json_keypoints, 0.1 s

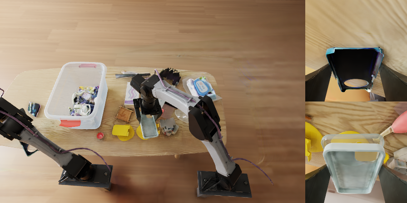R 258 55 69, -3 15 -99, 28 -95 -15, 76. L 176 685 15, -1 -2 -100, 71 -70 1, 77. Camera -137 3 865, 54 3 -84, 6 -100 0
{"right": {"points": [261.6, 37.3, 187.5, 244.5, 100.3, 76.0, 271.2, 9.4, 61.7]}, "left": {"points": [176.2, 687.1, 135.1, 210.1, 650.8, 15.6, 140.9, 718.7, 14.7]}}

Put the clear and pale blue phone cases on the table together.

{"right": {"points": [241.6, 14.1, 218.4, 237.2, 75.6, 107.2, 248.6, -6.3, 93.1]}, "left": {"points": [176.2, 687.1, 135.4, 206.1, 654.8, 15.8, 145.0, 714.8, 15.0]}}
